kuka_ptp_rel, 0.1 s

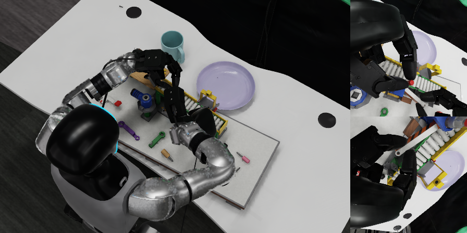R joints -71 -38 87 0 93 34 -78, 343 -21 140, 24 62 -74, 93 -37 -1, 9, tips -8 76 129, -6 95 126, -48 45 62. L joints -47 29 -24 19 0 32 -29, 369 50 200, -28 -70 -65, -95 31 7, 4, tips 6 -84 127, 9 -91 126, -40 -46 63. Camera -286 -384 1383, 42 27 -86, 55 -84 0

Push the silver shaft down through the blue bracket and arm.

R: GRIP(14.3)
L: PTP_REL {A1 0.09, A2 -0.07, A3 -0.05, A4 0.25, A5 0.03, A6 -0.25, A7 0.11}
L: GRIP(0.0)
